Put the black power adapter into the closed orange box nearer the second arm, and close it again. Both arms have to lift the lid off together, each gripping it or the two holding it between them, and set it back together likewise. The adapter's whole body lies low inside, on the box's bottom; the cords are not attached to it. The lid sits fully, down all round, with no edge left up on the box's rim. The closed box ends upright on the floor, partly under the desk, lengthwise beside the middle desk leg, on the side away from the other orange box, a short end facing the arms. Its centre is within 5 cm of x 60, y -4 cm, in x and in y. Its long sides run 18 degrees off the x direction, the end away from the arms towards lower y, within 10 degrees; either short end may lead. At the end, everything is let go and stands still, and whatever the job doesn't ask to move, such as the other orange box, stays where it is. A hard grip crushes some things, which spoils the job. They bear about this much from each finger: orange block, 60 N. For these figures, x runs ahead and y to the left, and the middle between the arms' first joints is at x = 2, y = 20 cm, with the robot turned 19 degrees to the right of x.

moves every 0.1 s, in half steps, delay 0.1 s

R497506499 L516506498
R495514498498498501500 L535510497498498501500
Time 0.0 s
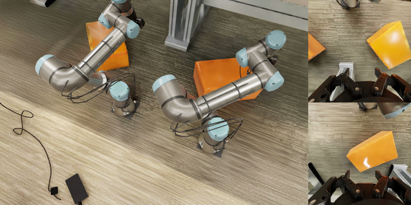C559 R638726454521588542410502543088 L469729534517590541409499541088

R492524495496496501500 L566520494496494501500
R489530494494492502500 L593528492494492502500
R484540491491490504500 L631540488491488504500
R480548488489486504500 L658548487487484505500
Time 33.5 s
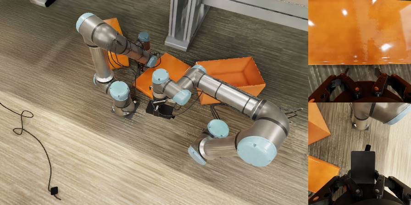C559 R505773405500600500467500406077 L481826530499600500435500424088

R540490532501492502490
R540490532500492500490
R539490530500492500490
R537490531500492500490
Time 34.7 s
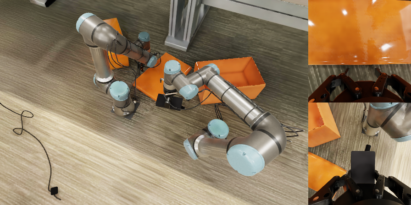C559 R519772417500600500476500403077 L481826530499600500435500424088

R537492531500494500490
R539492530500494500490
R539494530501494502490
R540494532501494502490
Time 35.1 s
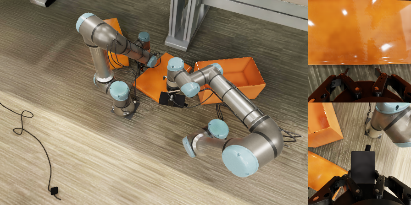C559 R523771420501600500479500402077 L481826530499600500435500424088

R540494532501492502490
R538494532501492502490
R537494531500492500490
R537494531500494500490
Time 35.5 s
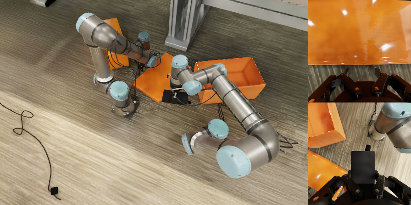C559 R528771424500600500482500402077 L481826530499600500435500424088

R537494531500494500490
R537494531500494500490
R539494530500494500490
R539494530500494500490
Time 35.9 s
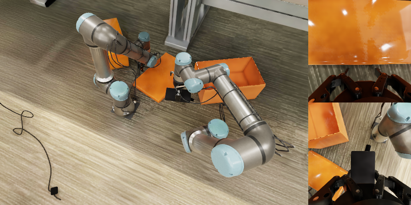C559 R533771428500600499485499401077 L481826530499600500435500424088

R540496532501494502490
R540496532501494502490
R540496532501494502490
R537496531501492502490
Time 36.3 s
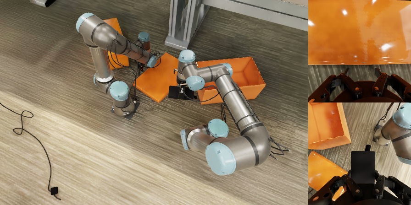C559 R537771432500600499487499401077 L481826530499600500435500424088

R537496531500492500490
R537496531502494499490
R539496530502494499490
R539496530
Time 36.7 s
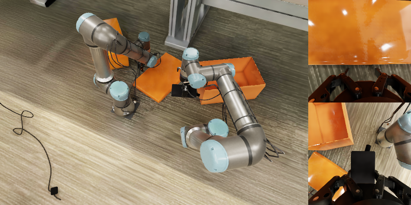C559 R542771436500600499490499400077 L481826530499600500435500424088

R539496530500494500490
R539496530500494500490
R541496529500494500490
R542494531501494502490
